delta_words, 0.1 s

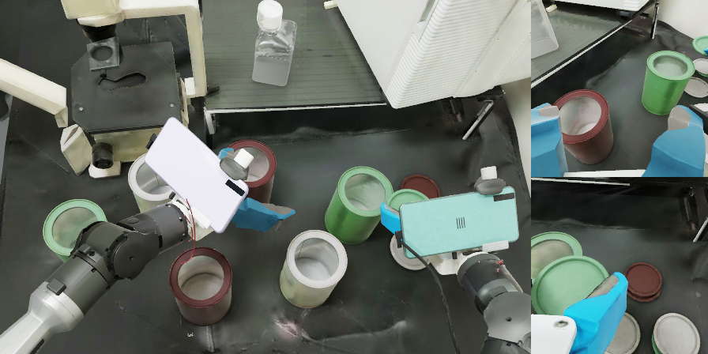R 301 737 346, -10 61 79, 99 -1 14, 83. L 32 714 367, 61 53 59, 68 3 -73, 94. Camera 923, 6 88 48, 100 -7 0

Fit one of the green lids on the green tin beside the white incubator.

R left 27 down 3 away 8 ccw 8 close 10 L right 35 down 11 near 10 tipnear 4 cw 7 tipleft 2
